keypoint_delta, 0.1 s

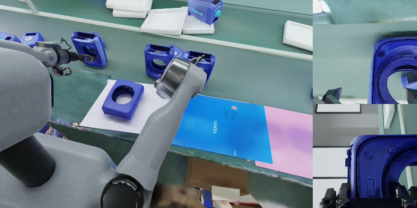R 263 681 731, 70 -2 71, 2 100 1, 49. L -381 713 778, 33 64 69, -93 9 35, 87. Camera 860, 1 84 54, 100 -1 0

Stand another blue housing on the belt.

R500506500501536500499466500 L500500500496500502504500498
